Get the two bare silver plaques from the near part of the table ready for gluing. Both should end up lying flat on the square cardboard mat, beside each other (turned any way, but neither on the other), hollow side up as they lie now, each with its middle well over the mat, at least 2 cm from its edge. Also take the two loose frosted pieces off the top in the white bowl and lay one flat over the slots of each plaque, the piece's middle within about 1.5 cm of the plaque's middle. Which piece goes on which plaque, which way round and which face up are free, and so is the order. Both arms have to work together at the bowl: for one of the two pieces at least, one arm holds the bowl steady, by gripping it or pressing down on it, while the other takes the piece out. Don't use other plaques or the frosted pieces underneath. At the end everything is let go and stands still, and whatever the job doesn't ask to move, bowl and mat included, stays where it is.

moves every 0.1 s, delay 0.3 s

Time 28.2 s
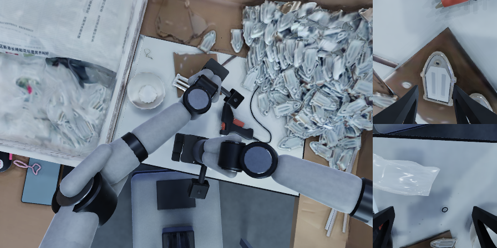C584 R511675249480598504404479518089e590580213 L525693304511596527441528425040e459615229

L488467500500504502500
L482469498500509503500
L466483495499519506500
L455495493499526508500
L446503492498528510500
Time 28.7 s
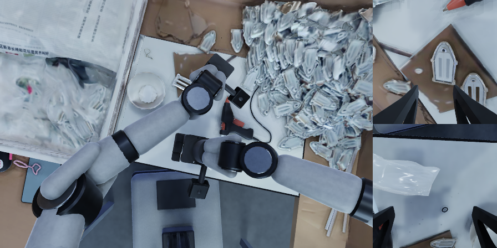C584 R511675249480598504404479518089e590580213 L525680303512596527437528427040e453610230

L445503493498529510500
L447501494499530509500
L448500495499530509500
R498500513501500505460 L447501495499529510500
R496500525503500510460 L450500495499528509500
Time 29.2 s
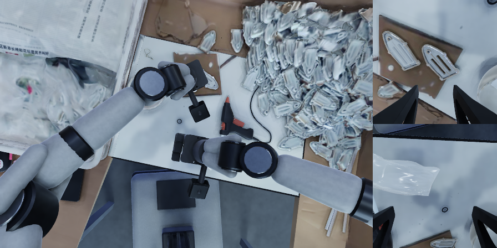C584 R511675249480598504404479518089e590580213 L505678297510598517407515466040e440600228

R494500549505501517460 L463497496500522506500
R491503558504500522473 L474497499500515504500
R490505564505501524489 L487497500500507502500
R488506561504500525500 L496497501
R485510547503499521500 L500497501
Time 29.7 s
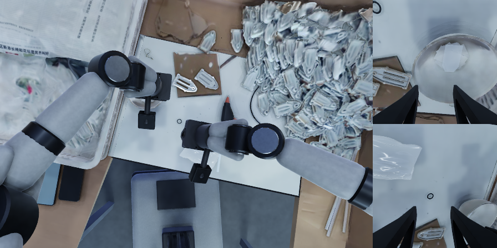C584 R508673259465594507408465516038e589582214 L484680293503599512401502511040e437595227

R482513538502500517500 L500497501
R479517518500499509500 L500498501
R477521507499499503500 L500498501
R486513501
R494505500
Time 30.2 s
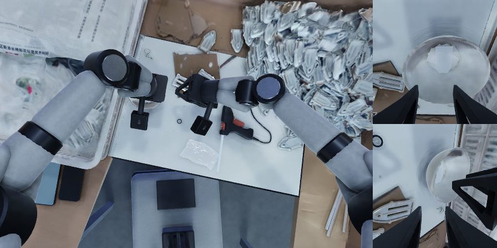C584 R501675290432572514429430513027e580600224 L481679292502599511401500517040e436594227

hold
R503501501
R503501501
R503501501
R502501501
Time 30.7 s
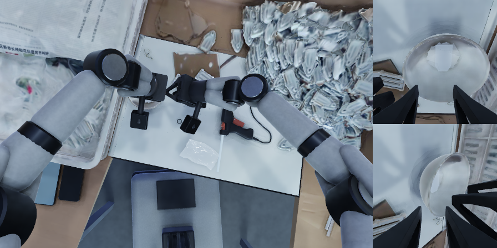C584 R495679290430571512430429512027e575605226 L481679293502599512401500517040e436594227

R502501501
hold
hold
hold
hold
R495506500
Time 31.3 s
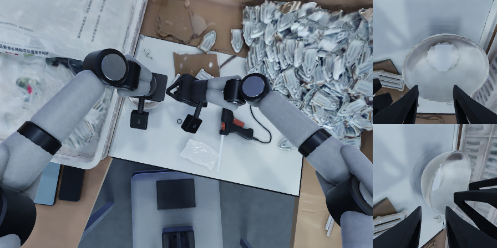C584 R496679290430571512430429513027e575605226 L481679293502599512401500517040e436594227

R491512500
R488513499
R486511498
R489508502
R491507503
R493504501500500501495 L500507500
R496502500500500501495 L500514499
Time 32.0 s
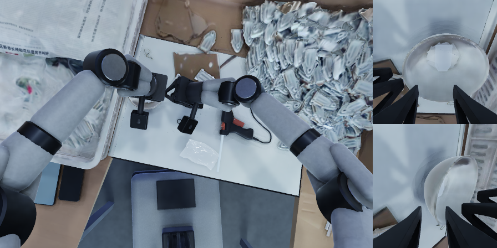C584 R493684290431571512430430512027e572608227 L481679293502599512401500517040e436594227

R499501500500501500495 L500521499
R499500501500501500495 L499527497
R498501500500500500495 L501524498499501500500
R498501499500500500495 L503520499
R498500499500500500495 L502511500
